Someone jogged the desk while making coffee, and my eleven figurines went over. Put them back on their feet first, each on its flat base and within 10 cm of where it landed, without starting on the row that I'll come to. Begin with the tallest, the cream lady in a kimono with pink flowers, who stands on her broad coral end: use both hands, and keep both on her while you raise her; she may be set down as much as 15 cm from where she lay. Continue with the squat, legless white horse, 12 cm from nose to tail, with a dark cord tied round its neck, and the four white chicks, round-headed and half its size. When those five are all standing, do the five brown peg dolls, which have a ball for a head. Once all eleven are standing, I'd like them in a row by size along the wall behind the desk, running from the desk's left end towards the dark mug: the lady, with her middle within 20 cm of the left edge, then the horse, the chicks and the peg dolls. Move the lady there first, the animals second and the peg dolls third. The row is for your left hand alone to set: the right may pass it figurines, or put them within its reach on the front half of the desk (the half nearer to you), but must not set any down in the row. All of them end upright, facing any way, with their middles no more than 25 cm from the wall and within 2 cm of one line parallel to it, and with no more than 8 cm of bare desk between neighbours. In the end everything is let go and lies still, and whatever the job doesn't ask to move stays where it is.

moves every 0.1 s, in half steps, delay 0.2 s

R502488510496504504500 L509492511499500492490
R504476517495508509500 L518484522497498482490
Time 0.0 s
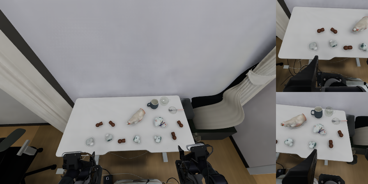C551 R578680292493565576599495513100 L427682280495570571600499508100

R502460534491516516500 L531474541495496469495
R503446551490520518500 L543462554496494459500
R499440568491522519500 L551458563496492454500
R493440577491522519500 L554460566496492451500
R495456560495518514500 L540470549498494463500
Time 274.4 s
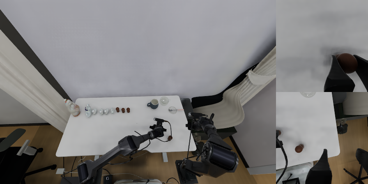C551 R611710331513596525599490487060 L549757349511586550598499479035

L483456501496502504490
L477454511495506506490
L477456520495508506490
L477468523495510506490
L478478518495508506490
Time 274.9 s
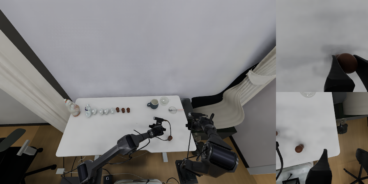C551 R611710331513596525599490487060 L546751351510588546597502475035

L482484514496508504490
L485484511496506504490
L488482511497506503490
L488480511497506503490
L491478510499506501490
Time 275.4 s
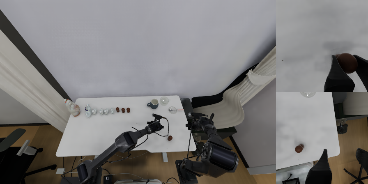C551 R611710331513596525599490487060 L542750353508590542595505470035

L493482507
L495486506
L497490503
L500490503
L500490503
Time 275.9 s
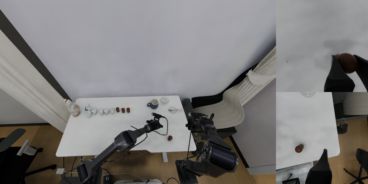C551 R611710331513596525599490487060 L541749354508591541595506468035

L500488503
L501490501
L501492501
hold
hold
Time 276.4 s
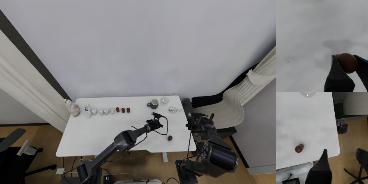C551 R611710331513596525599490487060 L541748355509590542595505468035

hold
L477498517493512505490
L454494537488524508490
L451494540486524509490
L443496549488528508490
L441498549488532505490
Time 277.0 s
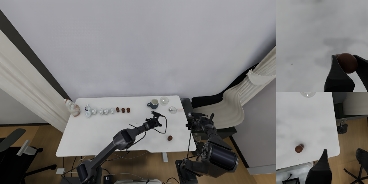C551 R611710331513596525599490487060 L536747358510593536591506459035

L456496541490530502490
L454496542490532499490
L448500547491534498490
L454498542493534496490
L453498547495534493490
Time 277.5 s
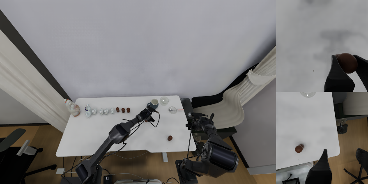C551 R611710331513596525599490487060 L524747367513596524581504442035

L449498551498536490490
L456502544499532492490
L453506544501534490490
L446510549502534489490
L457512539504532490490
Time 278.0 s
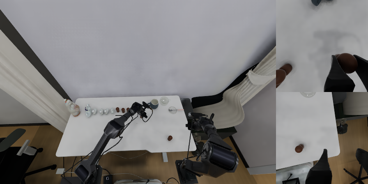C551 R611710331513596525599490487060 L512746379525595517564497423035

L453514541506532487490
L448516547509532487490
L463514536508528488490
L460518536511526488490
L454522540512526487490
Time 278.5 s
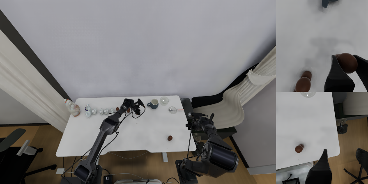C551 R611710331513596525599490487060 L502747387536592515547496412035

L457528539515528486490
L458534538513524488490
L468538527509514492490
L481538515504508496490
L495530506
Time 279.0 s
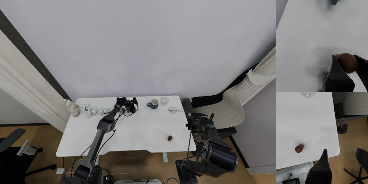C551 R611710331513596525599490487060 L492752396545588517533501406035

L503524500
L503516497
L501512499
L501510499499500499519
L503508497499500499519
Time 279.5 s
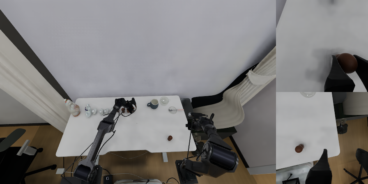C551 R611710331513596525599490487060 L491755397546587517531502405035

L503508497499498499516
L503510497
L501510496
hold
L502496504
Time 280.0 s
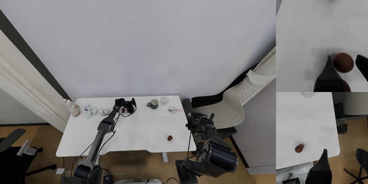C551 R611710331513596525599490487060 L491757395546587515531500405052

L496480504
L490468502500500500500
L480446496
L471432490
L468428488
